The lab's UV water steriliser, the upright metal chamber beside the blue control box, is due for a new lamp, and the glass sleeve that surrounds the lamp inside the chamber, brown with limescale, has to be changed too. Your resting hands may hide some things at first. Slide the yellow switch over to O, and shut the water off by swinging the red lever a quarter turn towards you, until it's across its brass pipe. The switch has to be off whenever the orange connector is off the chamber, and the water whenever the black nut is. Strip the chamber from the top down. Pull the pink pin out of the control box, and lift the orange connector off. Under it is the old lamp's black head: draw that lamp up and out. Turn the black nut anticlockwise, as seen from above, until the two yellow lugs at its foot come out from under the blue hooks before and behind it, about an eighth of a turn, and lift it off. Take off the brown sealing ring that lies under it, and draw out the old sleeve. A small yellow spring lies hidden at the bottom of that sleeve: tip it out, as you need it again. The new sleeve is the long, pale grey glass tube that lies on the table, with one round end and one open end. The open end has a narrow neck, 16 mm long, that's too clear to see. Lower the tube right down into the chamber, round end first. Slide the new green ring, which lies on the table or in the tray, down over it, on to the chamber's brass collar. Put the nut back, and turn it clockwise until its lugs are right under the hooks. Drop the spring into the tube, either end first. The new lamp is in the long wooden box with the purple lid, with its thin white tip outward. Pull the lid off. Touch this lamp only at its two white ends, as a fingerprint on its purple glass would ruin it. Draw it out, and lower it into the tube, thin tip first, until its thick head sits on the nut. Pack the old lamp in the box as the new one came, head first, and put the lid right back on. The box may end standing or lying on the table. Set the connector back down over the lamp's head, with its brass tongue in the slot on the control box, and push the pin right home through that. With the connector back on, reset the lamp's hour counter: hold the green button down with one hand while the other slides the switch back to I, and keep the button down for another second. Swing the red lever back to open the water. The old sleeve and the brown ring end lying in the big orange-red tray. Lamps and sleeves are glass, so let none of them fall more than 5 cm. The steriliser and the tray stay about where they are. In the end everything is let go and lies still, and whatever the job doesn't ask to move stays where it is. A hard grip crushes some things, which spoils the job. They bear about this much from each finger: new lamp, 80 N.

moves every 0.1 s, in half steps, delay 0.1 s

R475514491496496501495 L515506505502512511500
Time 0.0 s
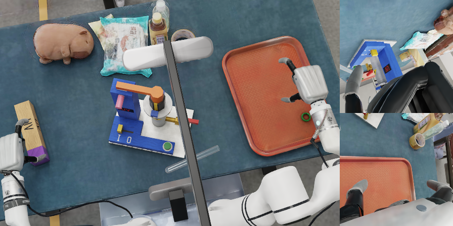C571 R586795377447576538488449585104e622728301 L398806334554562557457462582102e389737251

R451526482491490502495 L531514510506522522500
R436534475487488504492 L535516511506524520491
R436534475487488502494 L529514510505520515491
R436534475487488504500 L525510509505518517500
R454524483491490502500 L519508506504512511500
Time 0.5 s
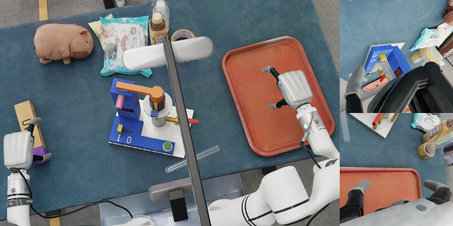C571 R572803372443578526481457588096e621730303 L405809336553568550479453586096e390741254

R454524483491490502495 L519508506502512511496
R445530479489490502495 L523510509503516515500
R434536475487488504500 L527510509505518515500
R454524483489492502500 L517508505504512511500
R456524483491492502494 L519508506502512511495
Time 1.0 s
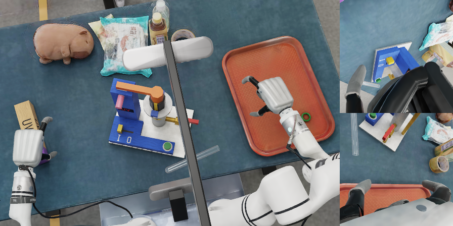C571 R560809368440578515474463589091e620734307 L410811337551572547493449586092e390744256

R447530479489490502494 L523508509503516515495
R436536475487486502500 L527510509505518515500
R454524483491490502500 L517508507504512511500
R456524483491492502494 L519508506502512511500
R447530479489490502494 L523510507503516515500
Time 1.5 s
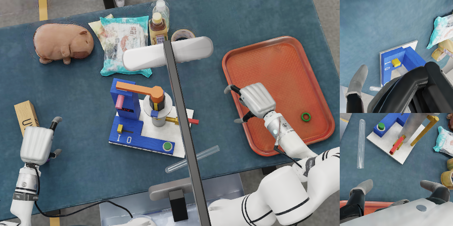C571 R548815364438578504467470589084e617738311 L414813339548576543509447585087e391746259

R436534475487488502500 L527512509505520515500
R454524483490492500500 L519508508504514511500
R454524483489492502495 L519506506504512511491
R447530481489490502495 L525510507503516515491
R438536475489488504500 L529512510503520517500
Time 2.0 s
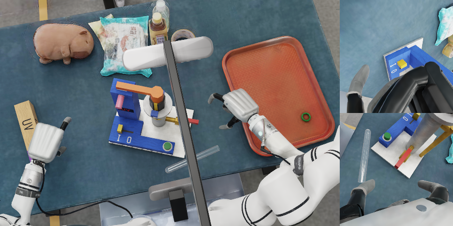C571 R536822359437577491460478589076e613743315 L420816341544581539526447580080e392748263

R462520486493492503500 L517508507502512511500
R469526490494494501500 L523510507503516515500
R467540491494494501500 L535516509506524522500
R474548489494496501500 L542518512507530524491
R491546496 L542520514507530526491
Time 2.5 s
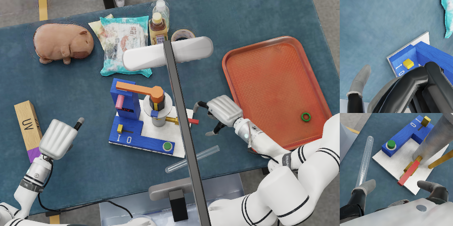C571 R525832355437575482454483587075e608750318 L428819343537586535550450570073e393748270

R500528498 L542518514507528526492
R500510498 L542518512505528525500
L542518512505528525494
L540518514507530526500
L540520512507530526494
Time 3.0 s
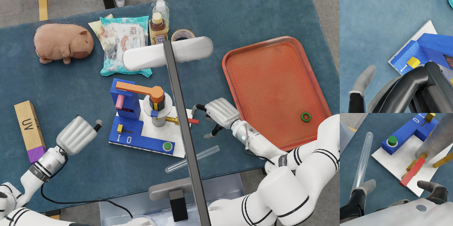C571 R525835355437576482454483587075e606754318 L437823346526591533574460554061e396748278

L540520514507528526500
L542518512505528525494
L542518512505530525500
L542518512505530525494
L540518514507528528500
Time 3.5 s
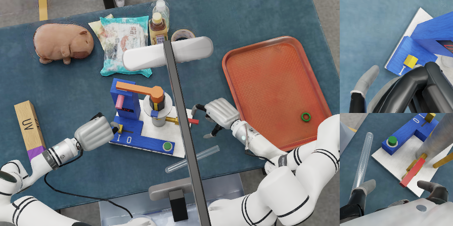C571 R525835355437575482454483587075e606754318 L447828349513594533592476530050e400745288

L542520512507528528494
L540522512507528526495
L523514509503518515500
L517518505502512511500
L515522505502512511500
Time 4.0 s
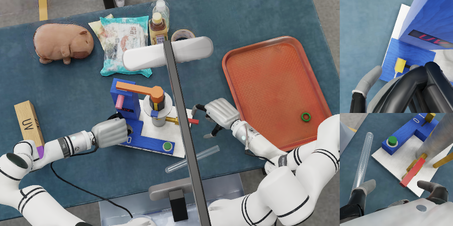C571 R525835355437575482454483587075e606754318 L455832352502593536599494510041e406742297

L520524504502512511500
L511516504503508507500
L506516501
L502516500
L500516498
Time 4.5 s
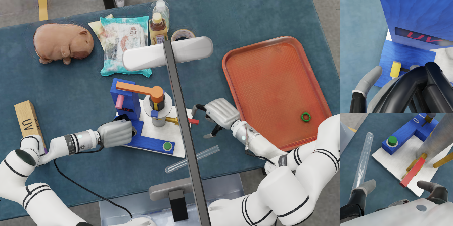C571 R525835355437575482454483587075e606754318 L458837353499593538600500503041e409745300

L498516498
L500516498
L500514498
L500508498
hold
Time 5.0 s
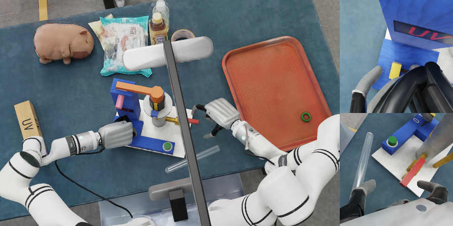C571 R525835355437575482454483587075e606754318 L458840353499593538600500503041e410748299

hold
hold
L511500496
L524500494
L529498496
L529498498
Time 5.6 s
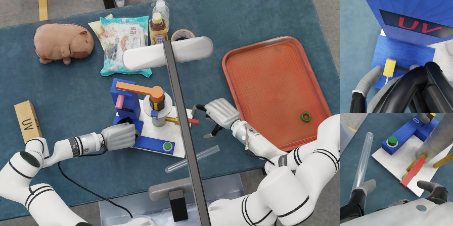C571 R525835355437575482454483587075e606754318 L461841351499593537600500503041e410748300

L529498498
L527498497
L519496498
L515496499
L515498499
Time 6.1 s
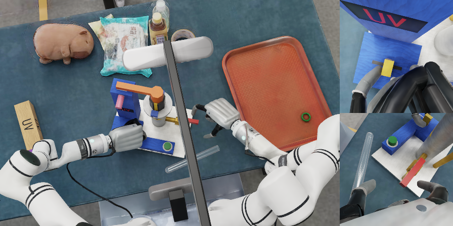C571 R525835355437575482454483587075e606754318 L466841350499593537600500503041e411747300

L518498500
L518498500
L514496501
L510496500
L510498500
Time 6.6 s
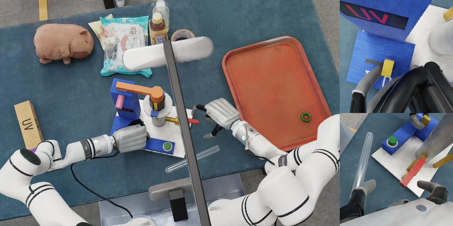C571 R525835355437575482454483587075e606754318 L469841350499593537600500503041e411747301

L508498502
L506498501
L504498501
L504496501
L504498501
L504498501
L504498501
L504498501
L504498501
R502502488 L495486503
R507502477 L489474504
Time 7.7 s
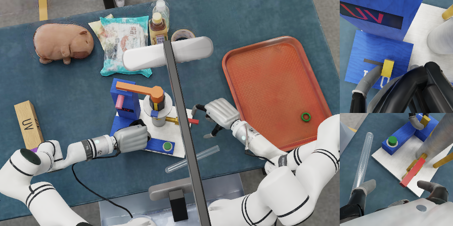C571 R525835355437575482454483587075e606754318 L469841350499593537600500503041e411746301

R504502468 L490452498
R500500469 L491440492498500498500
R495500473 L487434481496502491500
R493500476 L483436470494502487500
R492500478 L483440464495504485500
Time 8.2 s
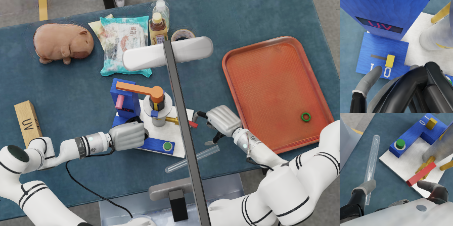C571 R526835349437576482455483587075e608756315 L469827347505593536600494502041e407736300

R493500484 L487462475496502489500
R491500484 L480460486499508496500
R489500484 L476446485498514500500
R488500479 L471432490500518500500
R493500486 L481456494500512500500
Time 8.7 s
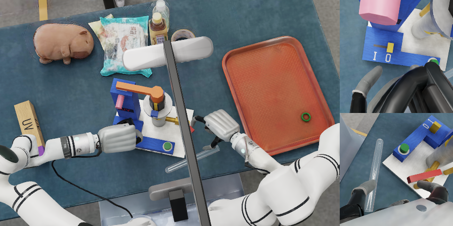C571 R524835344437576482454483587075e608758313 L465811341516594532599486492041e405725298

R490500488 L479456502499512504500
R488500487 L477444504498516508500
R485500485 L475428511502520511500
R490500490 L483454505500514508500
R488502489 L486456518500508510500
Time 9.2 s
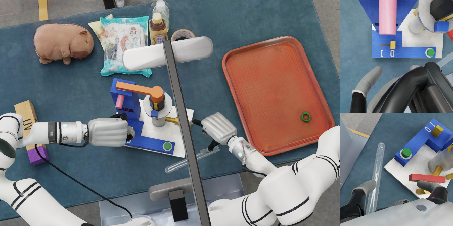C571 R522835342437576482455483587075e607759312 L462799342516594529597489480041e407715299

R484502489 L487448524495508513500
R482500488 L489438533498508512500
R487498491 L491458523498506508500
R487498493 L495474526498500508500
R487500495 L498482530496494507500
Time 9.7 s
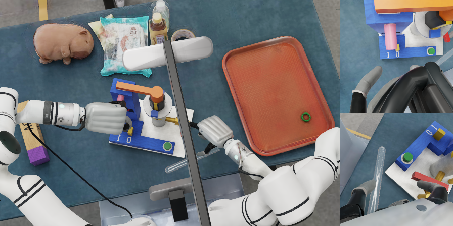C571 R518836340437576482454483587075e606761312 L461787347511597524596496474041e413707301

R486500497 L500484531496494507500
R490498498 L497488526497494505500
R492498498 L496490522499496504500
R492498498 L497494518499496504500
R490498498 L497494514497496504500
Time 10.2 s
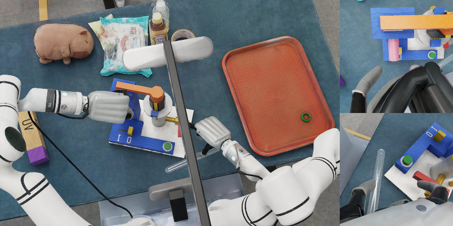C571 R517836340437576482455483588074e606763312 L462784352507597521597498477041e415705302

R490498498 L497494514
R492498498 L496496511
R492498498 L497500505
R488498500 L495500503
R490498500 L495500503
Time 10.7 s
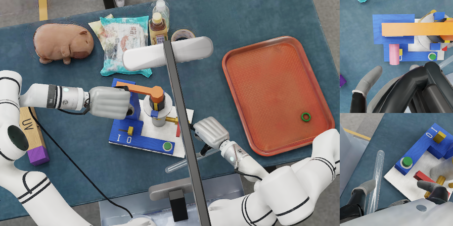C571 R515836339437576482455483588074e605763312 L462782354505598521598499478041e416704303

R494498499 L495502503
R496498499 L496502501
R496498499 L496502501
R496498499
R496498499
R496498499
R496498499
L499516504
L501528506
L503530505
